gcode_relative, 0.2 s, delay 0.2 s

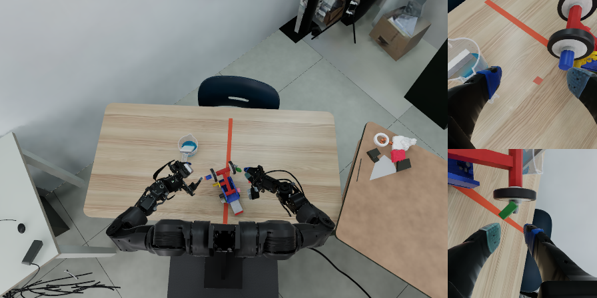R 290 -90 141, 51 76 -39, 42 18 89, 24. L 285 133 155, 56 -62 -55, -77 -63 -7, 72. Camera -41 -6 1324, 35 1 -94, 2 -100 -1

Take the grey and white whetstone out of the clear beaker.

T1 G91 G1 X0.0 Y0.0 Z0.0 A0.0 B0.0 C0.0 S24.2
T2 G91 G1 X13.0 Y7.1 Z3.0 A2.9 B5.4 C5.7 S72.0
